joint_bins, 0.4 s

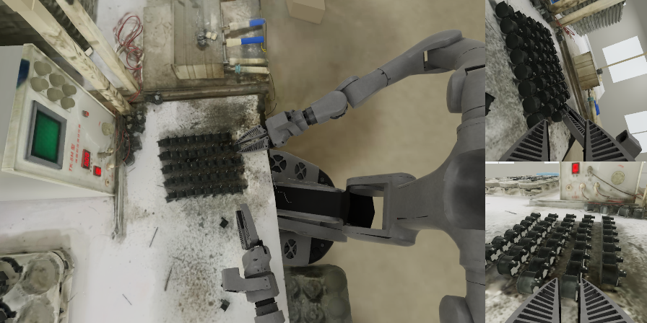R joints -118 -56 -3 -136 46 -19 -11, 486 -128 18, 81 43 -39, 47 -88 0, 22. L joints 101 59 -7 -110 -116 52 -11, 439 93 97, 39 -88 -26, -21 -36 91, 43. Camera 431 134 885, 4 -24 -97, -98 -18 0

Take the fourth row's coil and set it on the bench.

123 127 133 124 129 127 127 17 106 111 164 170 104 153 102 92
